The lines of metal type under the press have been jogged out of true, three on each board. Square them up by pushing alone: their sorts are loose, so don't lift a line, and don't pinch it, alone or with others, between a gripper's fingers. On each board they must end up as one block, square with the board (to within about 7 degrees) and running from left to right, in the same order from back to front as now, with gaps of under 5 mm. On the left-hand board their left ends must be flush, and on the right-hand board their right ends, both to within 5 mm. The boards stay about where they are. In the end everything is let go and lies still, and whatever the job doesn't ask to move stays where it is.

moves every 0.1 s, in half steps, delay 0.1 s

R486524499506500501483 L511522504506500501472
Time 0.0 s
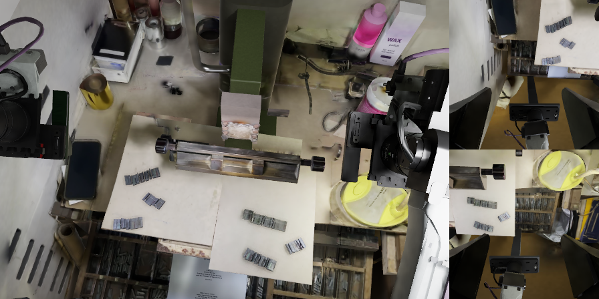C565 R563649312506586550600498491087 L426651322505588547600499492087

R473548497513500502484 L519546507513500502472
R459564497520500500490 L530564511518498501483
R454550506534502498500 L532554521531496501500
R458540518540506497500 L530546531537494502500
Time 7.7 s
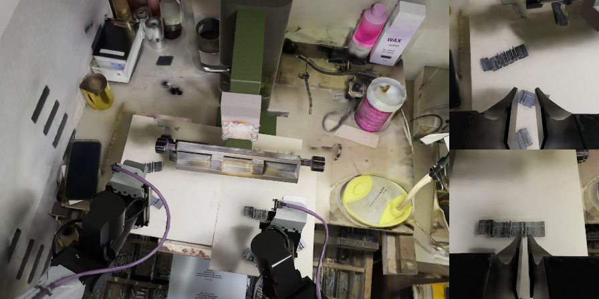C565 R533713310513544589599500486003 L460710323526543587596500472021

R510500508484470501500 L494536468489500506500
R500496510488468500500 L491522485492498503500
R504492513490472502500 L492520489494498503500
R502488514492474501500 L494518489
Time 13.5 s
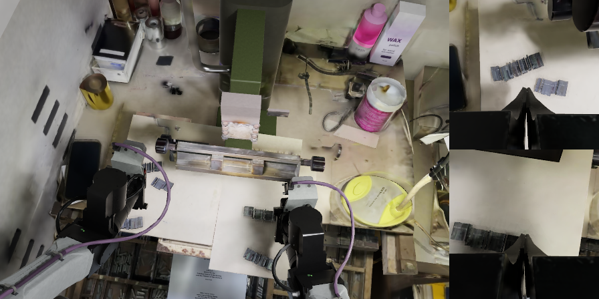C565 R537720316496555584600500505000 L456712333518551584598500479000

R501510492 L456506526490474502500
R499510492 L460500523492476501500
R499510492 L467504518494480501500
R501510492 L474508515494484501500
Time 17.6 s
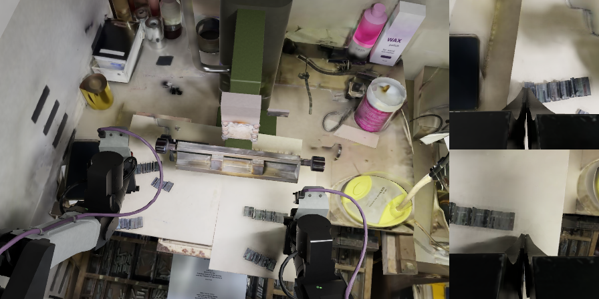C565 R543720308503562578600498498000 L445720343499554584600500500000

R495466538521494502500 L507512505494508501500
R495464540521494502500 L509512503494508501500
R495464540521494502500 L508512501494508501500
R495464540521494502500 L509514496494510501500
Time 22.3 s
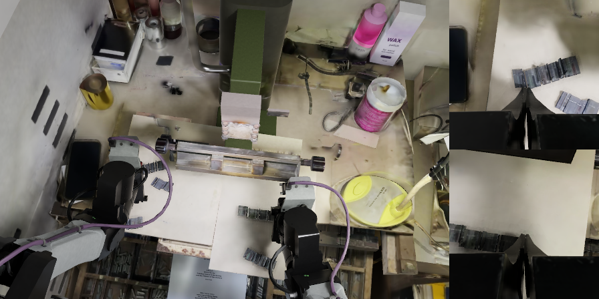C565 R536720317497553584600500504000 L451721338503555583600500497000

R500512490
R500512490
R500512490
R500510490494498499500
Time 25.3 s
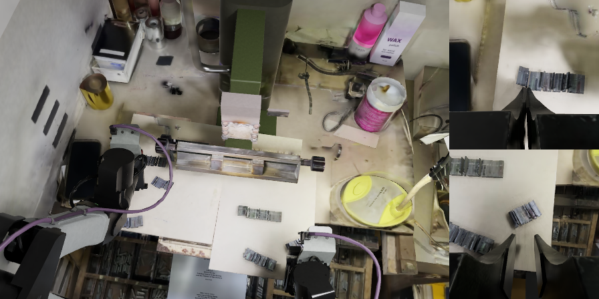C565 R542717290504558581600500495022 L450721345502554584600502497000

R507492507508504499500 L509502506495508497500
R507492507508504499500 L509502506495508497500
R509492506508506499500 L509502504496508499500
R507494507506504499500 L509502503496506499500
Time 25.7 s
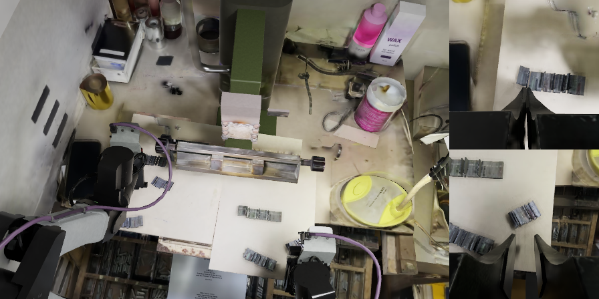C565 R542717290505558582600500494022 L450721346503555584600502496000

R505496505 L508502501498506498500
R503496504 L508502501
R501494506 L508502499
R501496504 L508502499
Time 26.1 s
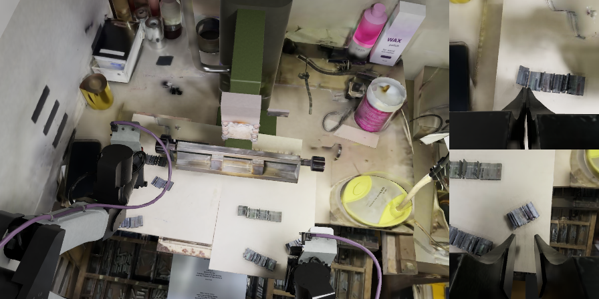C565 R543717290505557582600500494022 L450721347504555583600502494000

R501496504 L506502499
R501496504 L506502499
R499496504 L506502497
R499496504 L506502497
R499496504 L506502497
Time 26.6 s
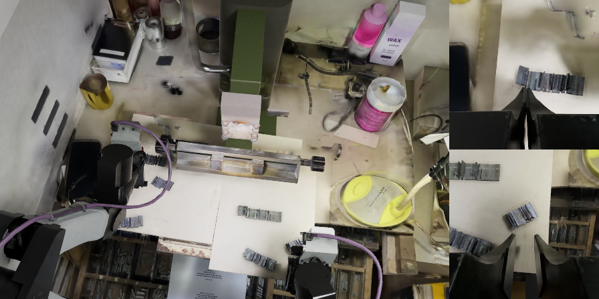C565 R543716290506557582600500493022 L450721347504555583600502494000

R498498502 L504502497
hold
hold
hold
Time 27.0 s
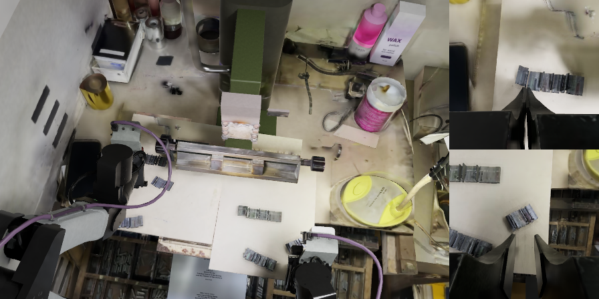C565 R543716290506556583600500493022 L451721347505555583600501493000

hold
hold
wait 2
R496504503496492501500 L497500496
R493506505490482502500 L499500494
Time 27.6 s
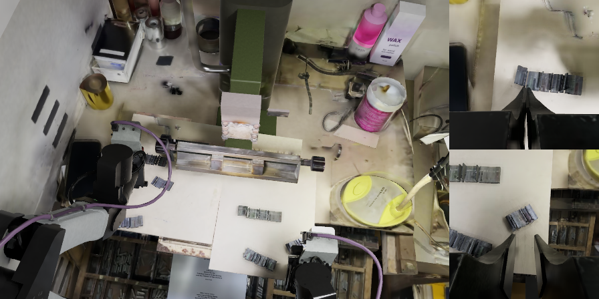C565 R543716291506556583600499493022 L451721347505555583600501493000

R491508508486476502493 L499498494
R485510507484470503493 L499498492
R482510511489472504495 L496496489
R484508515495476505500 L498494486
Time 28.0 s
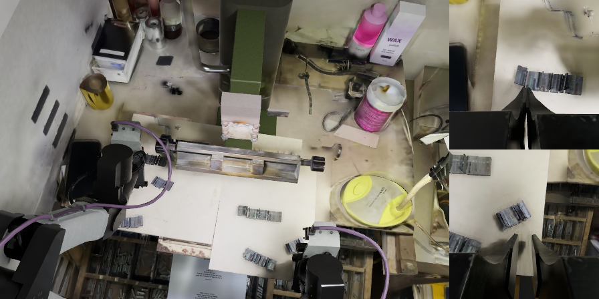C565 R546719290504563578600498497016 L451721347505555583600501493000

R488506514499484504500 L497488482
R490508512503490504500 L496482480
R489510506501492504500 L495470483
R491514504501494504500 L494462487
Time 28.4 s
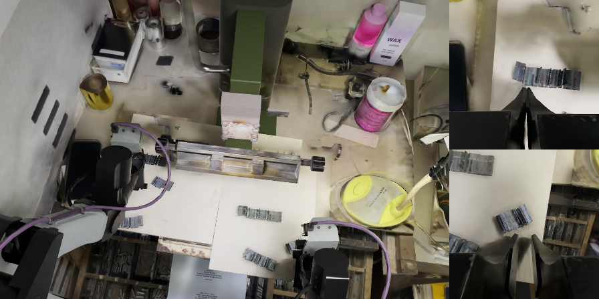C565 R546721292500564577600498502016 L451721345507556582600500491000

R490508502499496504500 L494454489504494501500
R492508499497496505500 L495444497508494501500
R492506501495498505500 L502442502512496500500
R491506506495500505500 L510440508518498499500
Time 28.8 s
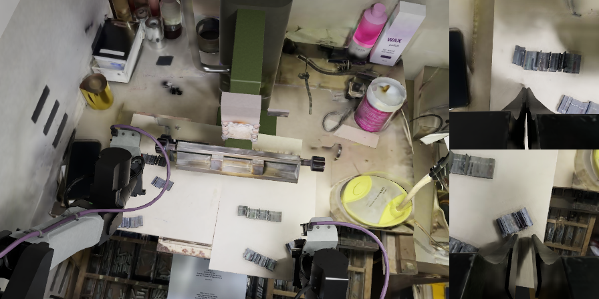C565 R546721293500562578600498502016 L451722340507562578600501490000

R488504512495500505500 L518436511522500498500
R482502515495500505500 L524432510524502498500
R480502522495500505500 L530432507526504495500
R478502524494500503500 L534432506528504495500
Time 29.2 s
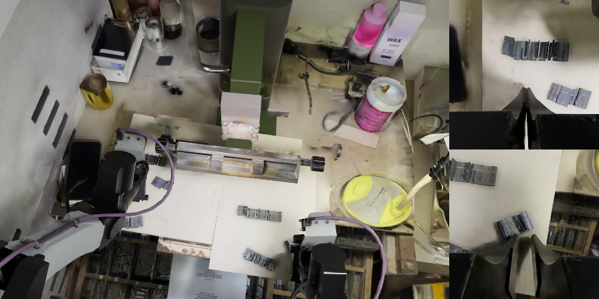C565 R545721296499562578600498503016 L454721337510564577599501486000

R485500527494500503500 L537436504530504495500
R489500528 L540438505530504495500
R494498525 L538436507532504494500
R494498523 L539432513533504492500
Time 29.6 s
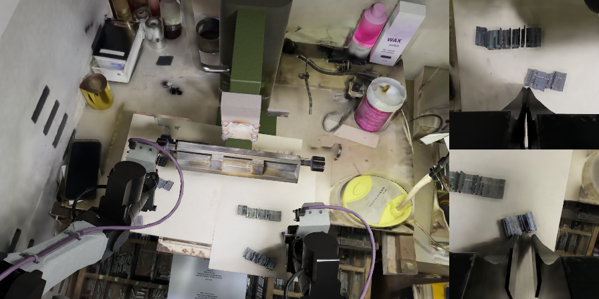C565 R543721300498563578600498505016 L460721332517564575598501478000

R495498517 L537428516535502490500
R494498513 L540426519537502489500
R496498509 L538428522537500489500
R497498505 L537430524536498487500
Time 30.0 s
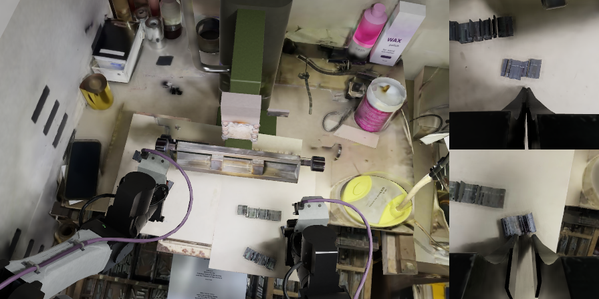C565 R542721303498563578600498504016 L466722326524563574595501469000

R496492491 L531432527536496487500
R496488478 L525436528534494488500
R499470470494502503500 L520442531532492488500
R498450466492502503500 L516448534530490488500
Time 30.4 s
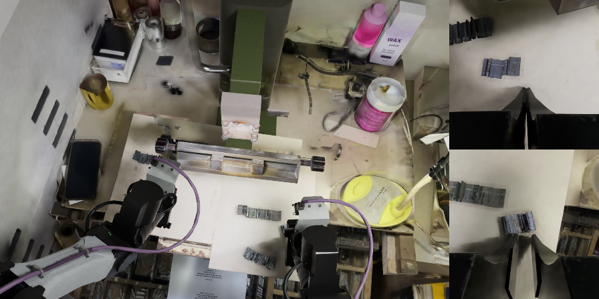C565 R542720302497562578600499504016 L472721324529561574593501463000

R509454480494492503484 L511450537530488488500
R522464496498482502484 L507452537528488489500
R527488505500474502494 L502454536527488491500
R516498509503464504500 L500454535525488491500
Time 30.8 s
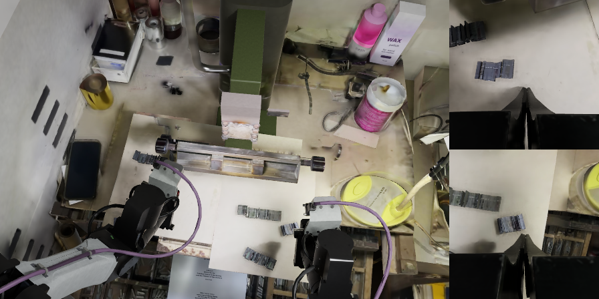C565 R545712302498558582600498503000 L473721324531558575592500461000

R497496517507458505500 L500456535523488492500
R485486521511462506500 L498456533523488494500
R480486522513468504500 L498456533521488494500
R481490520513474504500 L497458531521488494500
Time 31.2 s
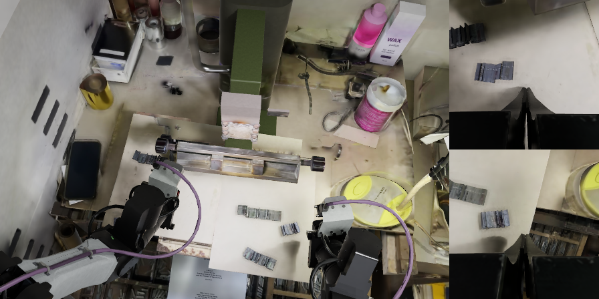C565 R551715302492560580599499511000 L474721324532557576592500461000

R487498517511480504500 L497458531521488494500
R490504512507484505500 L497460531521488494500
R487508506505486505500 L501462530519490493500
R485506505503488506500 L502468524517492493500
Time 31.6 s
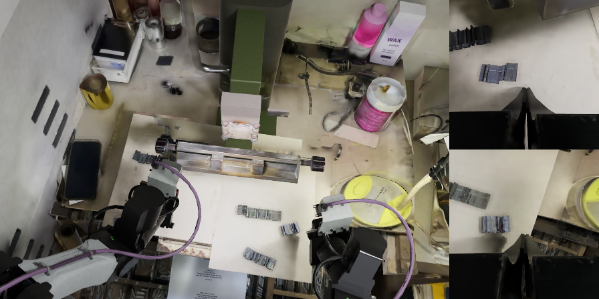C565 R551715304485556582598497519000 L473720325530555578593501464000

R486506502503490506500 L504474520513494494500
R488506502501492506500 L503478518511494494500
R488506500501494506500 L505480517511496494500
R488504500501494506500 L505480515511496494500
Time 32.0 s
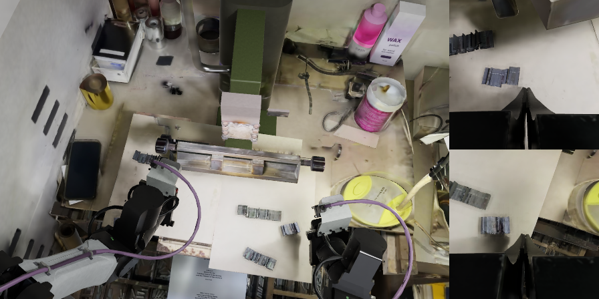C565 R551716305484555582598497521000 L473720326529553580594501465000

R488502500501494506500 L505478515511496494500
R488500500499494506500 L505476515509496496500
R488500500499494506500 L505476515509496496500
R488500500499494506500 L505478515509496496500
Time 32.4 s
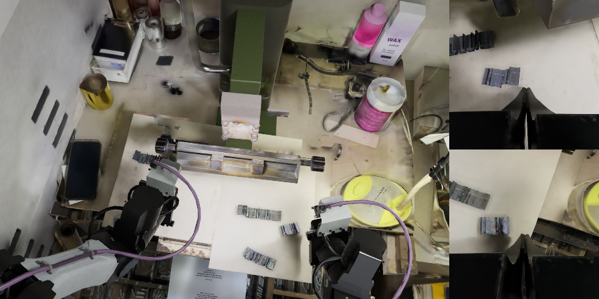C565 R551716305484555582598497521000 L473720326529552580594501465000

R490500500499494506500 L504480513507498495500
R492498499 L504484511505498495500
R496498501 L503488508
L503490506
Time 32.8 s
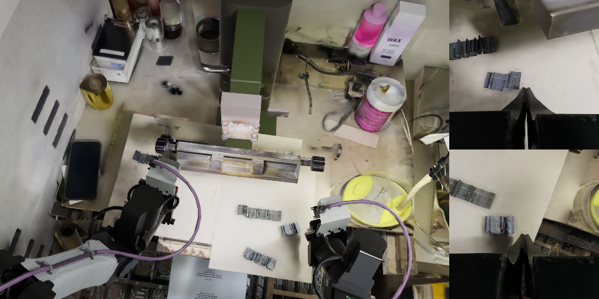C565 R549717305480555581597500524000 L473718327529550582594501466000

L503492506
L503492506
L503492506
L503492504
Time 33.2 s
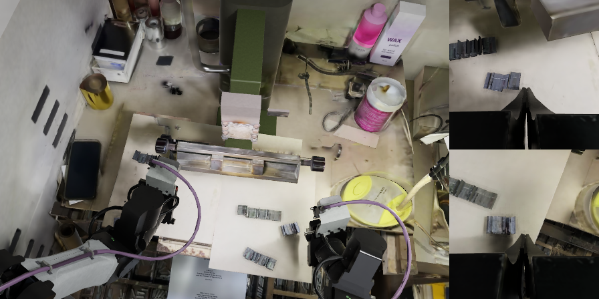C565 R549717305479554581597500525000 L473718327529550582594501467000

L500494502
hold
hold
hold
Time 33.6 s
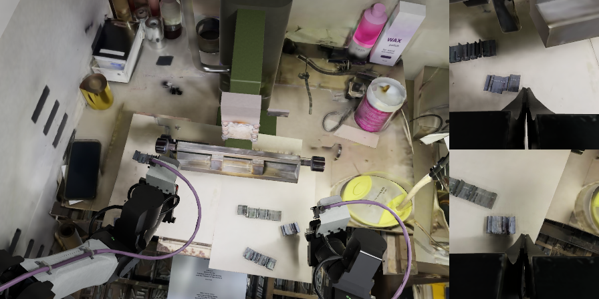C565 R549717305479555581597500525000 L474717328529549582594500467000

hold
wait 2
L500504498
L500504498
L500504498
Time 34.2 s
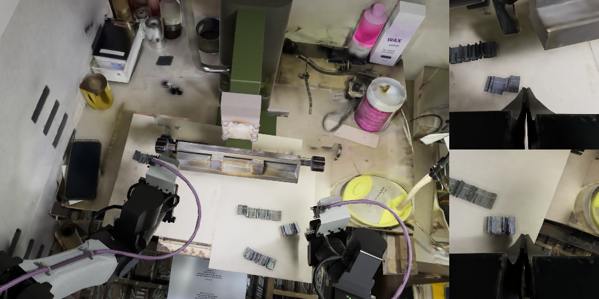C565 R549716305479554581597500524000 L474717328529548583594500467000

L498504498
L498504498
R495502507500492500500 L500506502502500502500
R490502512502482500500 L503508506506500499500
R485502519504474499500 L504510509510500498500
R482496526508470499500 L504514511512500498500
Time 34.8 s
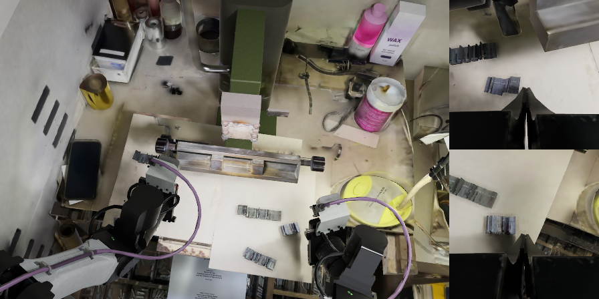C565 R549718305477557579596501528000 L474717329529547583594500467000

R485498527510472498500 L501520508512500498500
R488502524510476498500 L498526502510500498500
R491506518510486498500 L495528497506500501500
R494506513508492499500 L495522495
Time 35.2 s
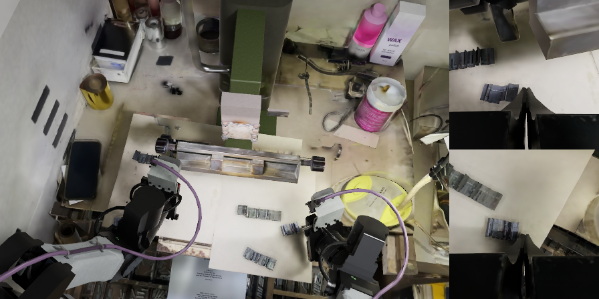C565 R547720307468558575593502537000 L475718331530544585595499468000

R496504509508496499500 L497518494
R492510503504496501500 L494520491
R492510499 L494524487
R491510496 L494522487
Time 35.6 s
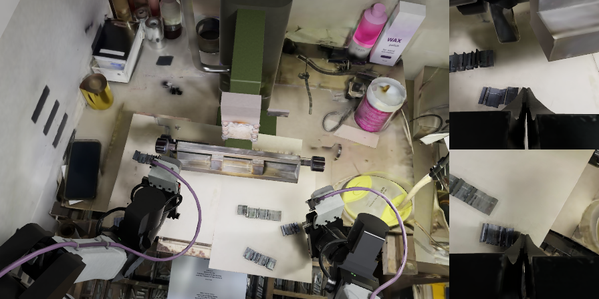C565 R548721310468556576592500539000 L475719332529542586595499468000

R488510490498502502500 L490518488499504504500
R486512488496506503500 L486518488499506504500
R483512483496518503500 L475516496499504504500
R484512478496532503500 L467516500499502504500
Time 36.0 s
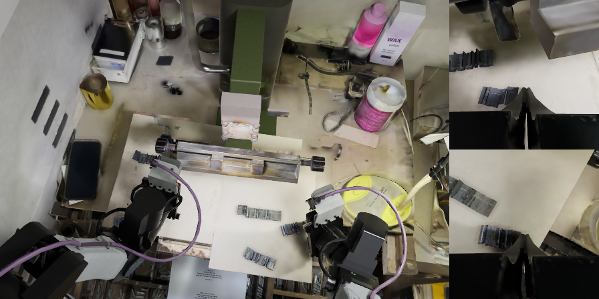C565 R548721310468556577592500538000 L475720332529541586595499468000

R484510477498538502500 L459514509499490504500
R489510482498542502500 L459512511500482502500
R493512483498544502500 L459512511500476502500
R495512485498544500500 L454512514500468502500
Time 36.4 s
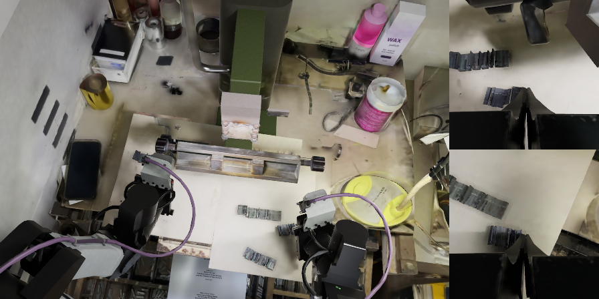C565 R543720308477555580596500528000 L470720334524542588596500474000

R497510484500544500500 L452512517498466502500
R501512486500544500500 L454512516498466502500
R505516483498544502500 L455514512496472503500
R507518481498544502500 L454522502492478503500
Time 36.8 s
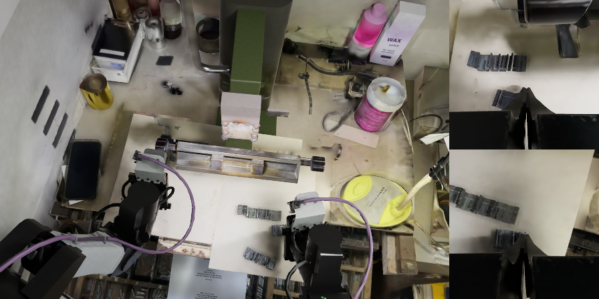C565 R539719308487554583599499516000 L466718337512539591599499487000

R505516481498538502500 L457526498491486506500
R505516481498532500500 L465526496493492505500
R507518481498530500500 L473522495493496505500
R507518481496522499500 L477522494492498503500
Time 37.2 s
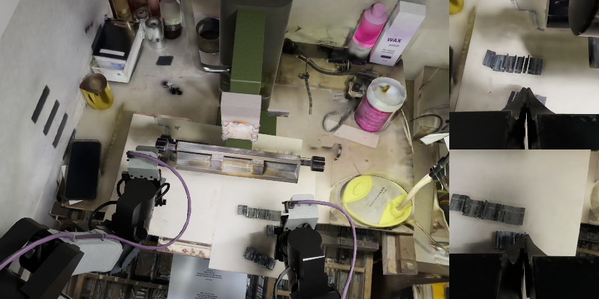C565 R536719307496553585600500505000 L461719338506540592600499494000

R505520481493514497500 L478522492494498503500
R503522481493510497500 L482520491494500503500
R503522481493508497500 L488522488494502503500
R505518485493506497500 L490522488494502503500
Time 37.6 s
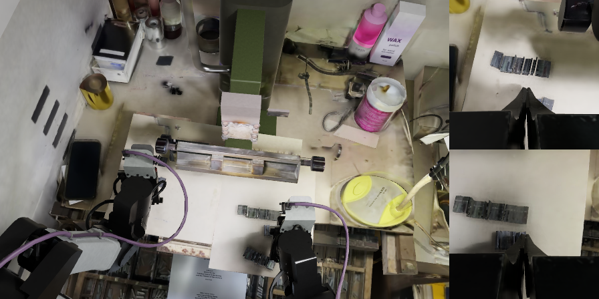C565 R534719307498553585600501502000 L459719339504540592600499496000

R510518486495508497500 L492520487494502503500
R512518486495508497500 L492520487494502503500
R512516486495508497500 L492522487494504503500
R510516486495508497500 L494520487494504503500
R510518486493506497500 L496516491494504503500
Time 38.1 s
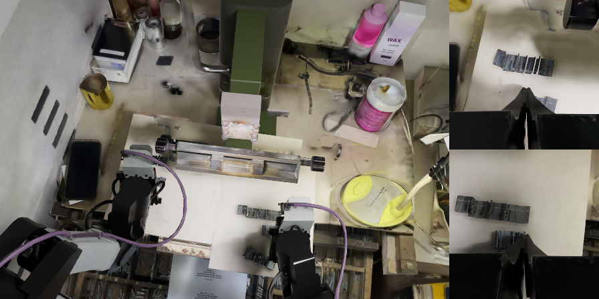C565 R534719307499553585600501501000 L458719339503540592600500497000

R508518486493504497500 L501510494
R508514488 L501510494
R504510491 L501510494
R503508493 L499510494
